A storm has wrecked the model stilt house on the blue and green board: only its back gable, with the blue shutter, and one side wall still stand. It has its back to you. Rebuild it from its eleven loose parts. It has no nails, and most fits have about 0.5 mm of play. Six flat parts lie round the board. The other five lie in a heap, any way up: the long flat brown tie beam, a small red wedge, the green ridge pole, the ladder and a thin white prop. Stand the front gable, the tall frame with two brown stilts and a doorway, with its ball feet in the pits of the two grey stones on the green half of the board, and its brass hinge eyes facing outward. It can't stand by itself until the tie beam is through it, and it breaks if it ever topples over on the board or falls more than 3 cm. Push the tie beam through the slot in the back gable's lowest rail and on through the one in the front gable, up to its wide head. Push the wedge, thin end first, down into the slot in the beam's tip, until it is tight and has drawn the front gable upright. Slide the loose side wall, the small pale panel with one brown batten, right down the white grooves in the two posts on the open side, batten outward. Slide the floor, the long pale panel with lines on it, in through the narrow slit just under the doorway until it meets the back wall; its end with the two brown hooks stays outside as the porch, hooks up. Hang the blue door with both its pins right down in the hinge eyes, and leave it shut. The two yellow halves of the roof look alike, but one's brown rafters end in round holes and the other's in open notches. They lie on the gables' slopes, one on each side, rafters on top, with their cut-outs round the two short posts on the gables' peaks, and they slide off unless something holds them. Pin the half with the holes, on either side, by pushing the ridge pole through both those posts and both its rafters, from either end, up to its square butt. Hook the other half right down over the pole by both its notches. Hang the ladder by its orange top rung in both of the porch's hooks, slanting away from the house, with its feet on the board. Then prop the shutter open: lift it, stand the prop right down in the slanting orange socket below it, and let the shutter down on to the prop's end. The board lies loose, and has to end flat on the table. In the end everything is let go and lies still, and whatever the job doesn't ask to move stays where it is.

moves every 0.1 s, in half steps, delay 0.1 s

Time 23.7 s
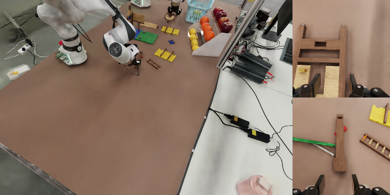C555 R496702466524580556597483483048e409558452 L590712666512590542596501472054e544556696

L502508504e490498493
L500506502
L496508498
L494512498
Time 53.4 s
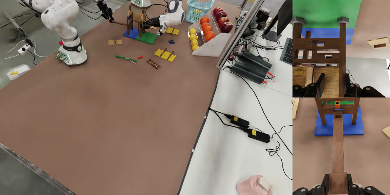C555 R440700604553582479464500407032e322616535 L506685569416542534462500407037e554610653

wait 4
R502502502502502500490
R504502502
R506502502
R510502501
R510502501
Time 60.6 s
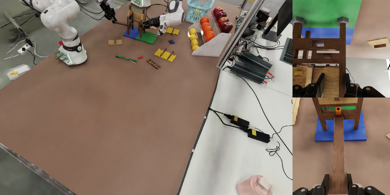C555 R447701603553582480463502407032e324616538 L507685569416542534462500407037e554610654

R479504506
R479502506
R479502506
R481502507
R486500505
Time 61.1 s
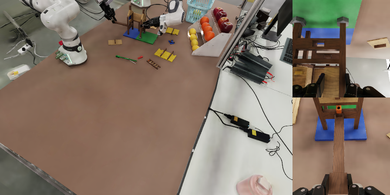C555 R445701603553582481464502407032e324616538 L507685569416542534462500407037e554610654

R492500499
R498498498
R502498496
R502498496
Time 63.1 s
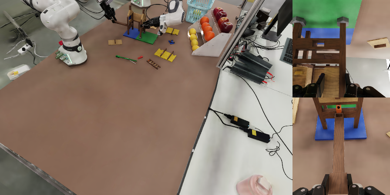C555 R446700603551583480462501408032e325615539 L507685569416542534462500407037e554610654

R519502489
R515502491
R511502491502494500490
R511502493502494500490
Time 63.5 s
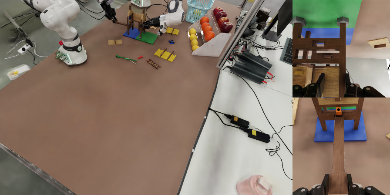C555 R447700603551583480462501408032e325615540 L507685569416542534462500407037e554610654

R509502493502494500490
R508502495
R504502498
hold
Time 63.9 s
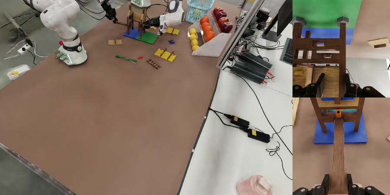C555 R449700602552584481463501407032e325615540 L507685569416542534462500407037e554610654

R496504504
R494504504
R494504506
R494504506
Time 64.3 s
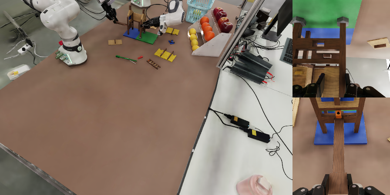C555 R449700601552583481464502407032e325615540 L507685569416542534462500407037e554610654

R494502506
R494502506
R494502506
R496502506
R496500506
R498500504
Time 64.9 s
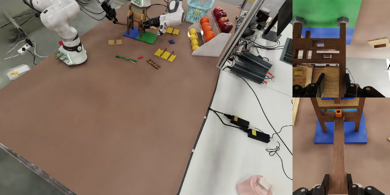C555 R449701601552583482464502407032e325615539 L507685569416542534462500407037e554610654

R500498504
R500498504
R500498504
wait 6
R514498499
R529496494500504502490
R541496489
R549496484
R554496480
R560496476
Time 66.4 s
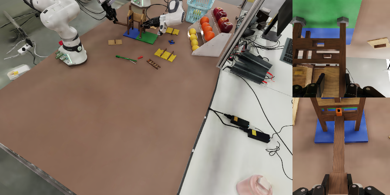C555 R449701602550585483463503407032e326614540 L507685569416542534462500407037e554610654

R564496473
R570496471494500496490
R575494467494502494490
R581494466495502492490
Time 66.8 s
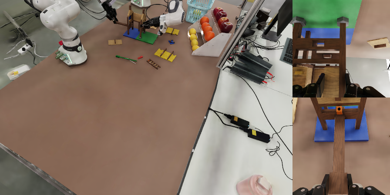C555 R449701602548586484464502407032e327612541 L507685569416542534462500407037e554610654

R583494464495502490490
R585494462495502490490
R585492462493502487490 L496502500
R583492462493502487490 L496502500
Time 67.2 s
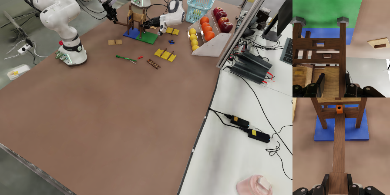C555 R449701602546587484464502407032e327611542 L507685569416542534462500407037e554610654

R583492462493502487490 L494502500
R581492462493502487490 L494502500
R581492462493502487490 L494502500
R581492462493502487490 L494502500
R581492462493502487490 L494502500
R581492462493502487490 L494502500
R581492462493502487490 L494502500
R581492462493502487490 L494502500
R581492462493502485490 L494502500
R581492462493502485490 L494502500
R581492462493502485490 L494502500
R500500500500500500490 L494502500
L494502500
L494502500
L494502500
R511496493500500502490 L494502500
R521490486502498504490 L494502500
R533490482 L494502500
R546492477 L494502500
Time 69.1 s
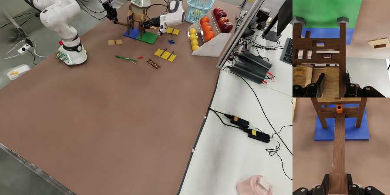C555 R449701602545588485464503407032e328610542 L507685569416542534462500407037e554610654

R556494474 L494502500
R562496471 L494502500
R560496472 L494502500
R566496469496500496490 L494502500
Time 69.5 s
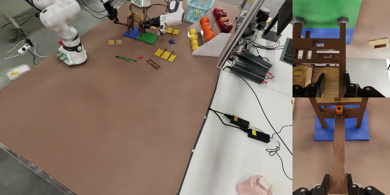C555 R450701602542590486464503407032e330608543 L507685569416542534462500407037e554610654

R571496467496500494490 L494502500
R577496466497500492490 L494502500
R583496462495500490490 L494502500
R583494462495500490490 L494502500
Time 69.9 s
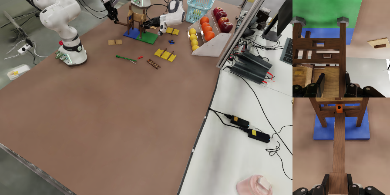C555 R451701602539591487464502407032e331606543 L507685569416542534462500407037e554610654

R585494460495500488490 L492502499
R587494458493500487490 L492502499
R587494458493500485490 L492502499
R587494458493500485490 L492502499
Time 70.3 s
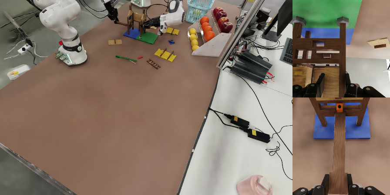C555 R451701602538592488464502407032e332605544 L507685569416542534462500407037e554610654

R587494458493500485490 L492502499
R587494458493500485490 L492502499
R585494458493500485490 L492502499
R585494458493500485490 L492502499
R585494458493500483490 L492502499
R585494458493500483490 L492502499
R585494458493500483490 L492502499
R585494458493500483490 L492502499
R585494458493500483490 L492502499
R585494458493500483490 L492502499
R585494458493500483490 L492502499
R500500500500500500490 L492502499
L492502499
L492502499
L492502499
R498498496498504500490 L492502499
R498496494494508500490 L492502499
R499496492494508500490 L492502499
R499496490494508500490 L492502499
R501496490496506500490 L492502499
R503496488494506500490 L492502499
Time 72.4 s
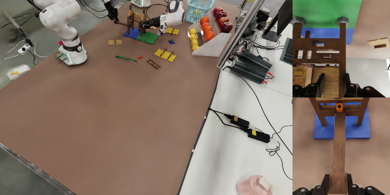C555 R451701602538592488464503407032e332605544 L507685569416542534462500407037e554610654

R509496487494506500490 L492502499
R513496485494506500490 L492502499
R513496485494506500490 L492502499
R519496483494506500490 L492502499
R525496482494506500490 L492502499
R525496482494506500490 L492502499
R530496480494506500490 L492502499
R532496478494506500490 L492502499
R532496478494506500490 L492502499
R532498478494506500490 L492502499
R532498476494506500490 L492502499
R532498476494506500490 L492502499
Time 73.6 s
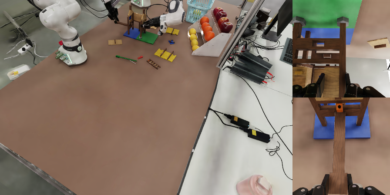C555 R451701602537592488463503407032e332604544 L507685569416542534462500407037e554610654

R532498476494506500490 L492502499
R530498476492504497490 L492502499
R530500476492504497490 L492502499
R526500478492504497490 L492502499
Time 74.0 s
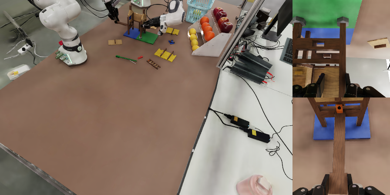C555 R453701601537592487462502407032e334604545 L507685569416542534462500407037e554610654

R513500487 L492502499
R496502496 L492502499
R484502499 L492502499
R482502501 L492502499
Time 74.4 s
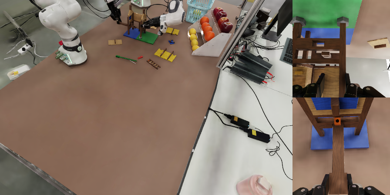C555 R457700599537592485461500408032e336605547 L507685569416542534462500407037e554610654

R482502501 L492502499
R484502501 L492502499
R484502501 L492502499
R484500501 L492502499
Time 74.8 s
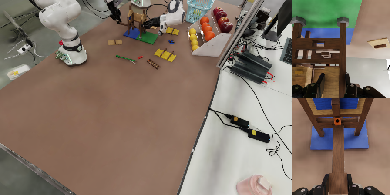C555 R457701599539591484462500408032e335606547 L507685569416542534462500407037e554610654

R484500501 L492502499
R486500501 L494502498
R490502501 L498502498
R492502499
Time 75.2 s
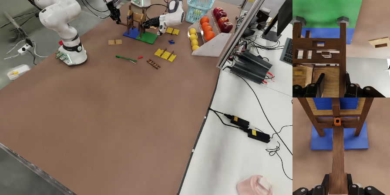C555 R456700599539591484462500408032e334606546 L506685569416542535462501408038e554610653

R492502499 L500502496
R492502499 L500502496
R492502499 L500502496
R494502500 L500502496
R494502500 L500502496
R494502498 L500502496
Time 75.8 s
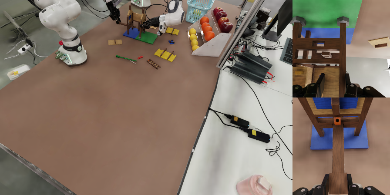C555 R455700599539591484462500408032e334606546 L506685569416542535462501408038e554610653

R496502498 L500502496
R502502496 L502502496
R508502495 L502502496
R510500495 L502502496
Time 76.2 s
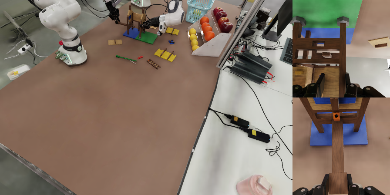C555 R453700600537592484461500408032e334605546 L506685569416542535462501408038e554610653

R512502495 L502502496
R512502495 L502502496
R519500491 L502502496
R523498490500500500490 L502502496
R531496486 L502502496
R535496485 L502502496
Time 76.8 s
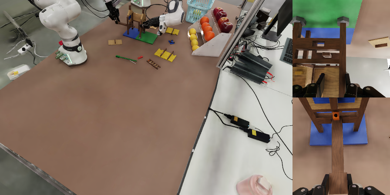C555 R453701600536592485461500408032e334605546 L506685569416542535462501408038e554610653

R539496483 L502502496
R542498481 L502502496
R542498481 L502502496
R542498481 L502502496
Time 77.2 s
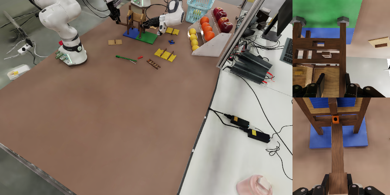C555 R455700599535592485460501408032e335604547 L506685569416542535462501408037e554610653

R537498483
R533498486
R529498486
R527498488498496496490
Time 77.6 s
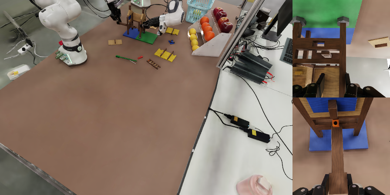C555 R457700598535593485460501408032e336604548 L506685569416542535462501408037e554610653

R527498488498496496490
R527498488498496496490
R525498490
R521498494
R512500497
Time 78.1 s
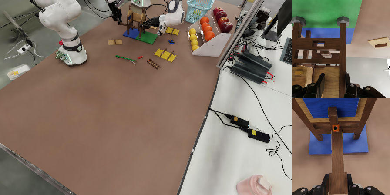C555 R459700597535592485460500408032e337604548 L506685569416542535462500408037e554610653

R506500500
R504500500
hold
hold
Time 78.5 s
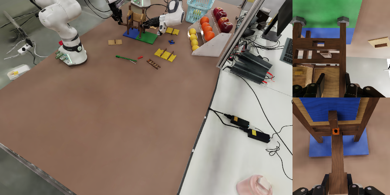C555 R460700597536592485461501408032e337604548 L506685569416542535462500408037e554610653

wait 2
R500498504
R500498504
R500498504
R500498504
R510498497
R519498491
R521498492500498502490
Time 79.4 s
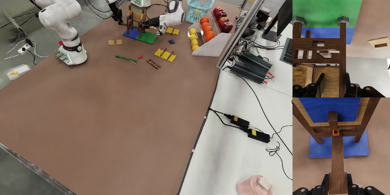C555 R460700596536592485461501408032e337604549 L506685569416542535462500408037e554610653

R527498490
R529498488
R527498490
R525500492
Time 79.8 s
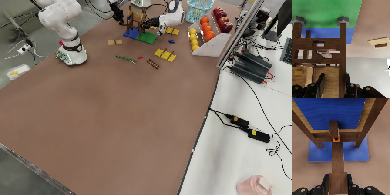C555 R463700595537592485462500407032e339604549 L506685569416542535462500408037e554610653

R521500494
R521500494
R521502494
R521502494
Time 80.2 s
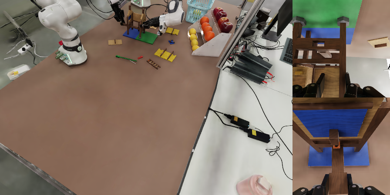C555 R466700594537592485463500407032e340604551 L506685569416542535462500408037e554610653

R516502495
R512502497
R508502499
R508502499
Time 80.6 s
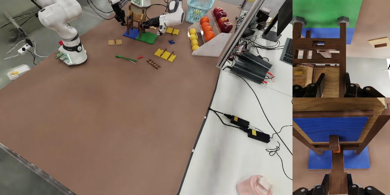C555 R467700593537592485463500407032e341604551 L506685569416542535462500407037e554610653

R508502499
R506502500
R504502500
hold
R498502504
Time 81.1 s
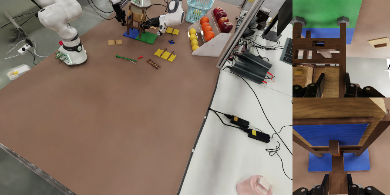C555 R468700593536592485462500408032e342603552 L506685569416542535462500407037e554610653

R496502504
R496504504
R496504504
R496504504
R496502504500500500514
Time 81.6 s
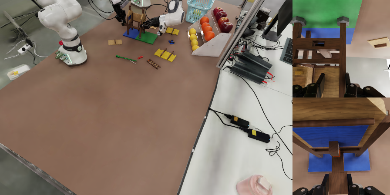C555 R468700593536592485462500408032e342603552 L506685569416542535462500407037e554610653

R496502504500500500510
R496502504500500500509
R496500506
R498496506
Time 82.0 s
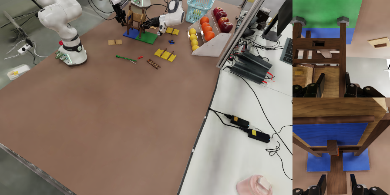C555 R468701592536592485462500408041e342603552 L506685569416542535462500407037e554610653

R498496506
R498496506
R498494506
R498494506
R498494506
R498496504
R500496502
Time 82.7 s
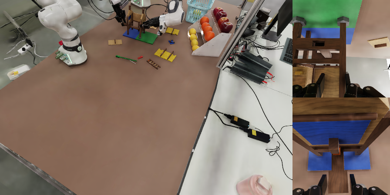C555 R468701593536592485462500407041e342603552 L506685569416542535462500407037e554610653

R502498498495502488500
R504498498492502477500
R506500496486502467500
R513502493481500458500
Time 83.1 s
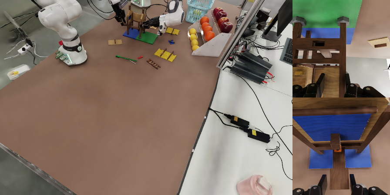C555 R466700594539591485462501408041e339606551 L506685569416542535462500407037e554610653

R517502489479500458500
R521504488481500460500
R525500488486500469500
R527498490492500477500
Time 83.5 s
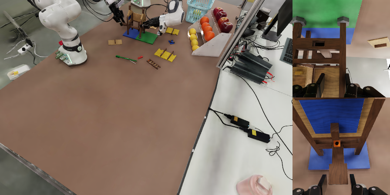C555 R465701594551583479462500408041e333614548 L506685569416542535462500407037e554610653

R525498492493500485500
R523498494495500490500
R518498495497500492500
R516500497496500494500
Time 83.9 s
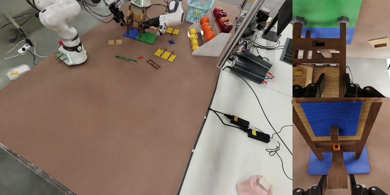C555 R467701593554581477462500408041e332618548 L506685569416542535462500407037e554610653

R514502497496500494500
R510504497
R508504499
R506502500
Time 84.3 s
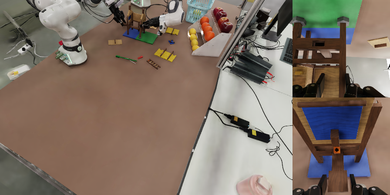C555 R468700593557579476462500407041e332619548 L506685569416542535462500407037e554610653

hold
hold
hold
hold
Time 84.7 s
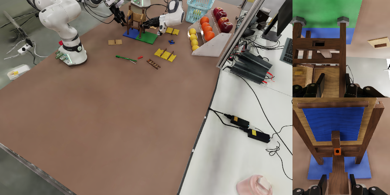C555 R469701593557578476462499408041e332620548 L506685569416542535462500407037e554610653

hold
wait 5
R496500500502500502479
R496500500502500502479
R496500500502500502483
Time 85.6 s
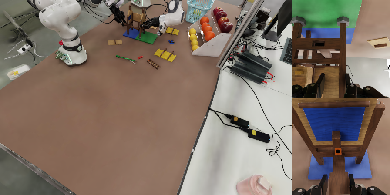C555 R469701593557579476462500408035e332620548 L506685569416542535462500407037e554610653

R496500500502500502488
R496500500502500502488
R496500500502500502488
hold
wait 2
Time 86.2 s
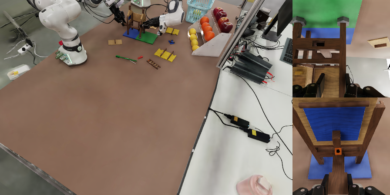C555 R469700593557579476462500408032e332620548 L506685569416542535462500407037e554610653

hold
hold
hold
hold
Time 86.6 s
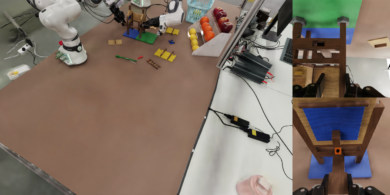C555 R469700593557579477462500408032e332619548 L506685569416542535462500407037e554610653

hold
R502504496496498494490
R504508494493496487490
R506508494493496487490
R508508495493496487490e492514495
R508506495495496490490e496512498
R508506495495498492490
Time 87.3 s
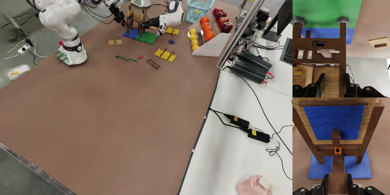C555 R469701593558578477463500407032e332619548 L506685569416542535462500407037e554610653

R506504494497500492490
R506504496496500494490
R506504496496500494490
R506504496496500494490
